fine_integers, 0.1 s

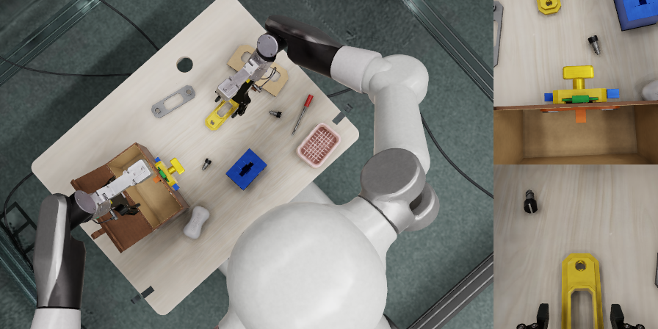R 408 -153 53, -4 71 -71, 100 6 1, 59. L 389 206 184, -3 -26 -97, -99 12 0, 69. Camera 182 -22 1421, 5 -4 -100, -67 -74 0
40776,-15269,5329,-16958,-18104,-7134,5898,38910,20627,18436,19511,-21908,2554,6886

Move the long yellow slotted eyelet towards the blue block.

41059,-16760,5132,-17119,-18407,-6816,5957,38901,20610,18431,19532,-21904,2538,6920
